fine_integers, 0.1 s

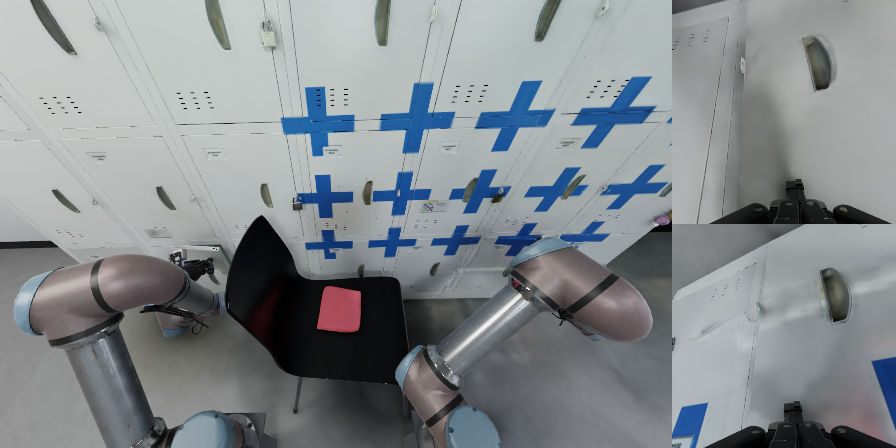R 618 -863 51, 70 -34 -64, 43 90 -1, 0. L 603 534 64, 82 -12 -56, 21 97 10, 0. Camera -51 -15 982, 68 1 -73, -1 -100 -2
61796,-86328,5102,4983,22152,-2430,0,60268,53392,6376,2798,21429,-152,2

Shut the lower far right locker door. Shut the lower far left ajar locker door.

62412,-86424,5095,4938,22132,-2383,29,61133,52967,6570,2755,21435,-66,0
